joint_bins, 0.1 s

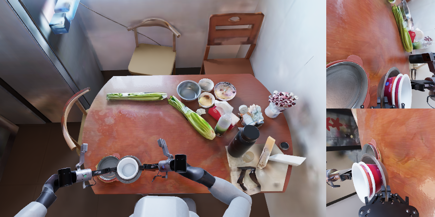R joints 26 28 -53 -110 131 29 -48, 318 106 107, 10 79 -60, -1 -60 -80, 5. L joints -20 93 56 -104 -118 39 -26, 318 255 107, 24 -78 -58, -1 -60 80, 9. Camera 53 -20 1241, 49 -1 -87, -5 -100 -2

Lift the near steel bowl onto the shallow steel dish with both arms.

128 123 128 131 126 128 127 0 128 128 128 132 131 130 124 0
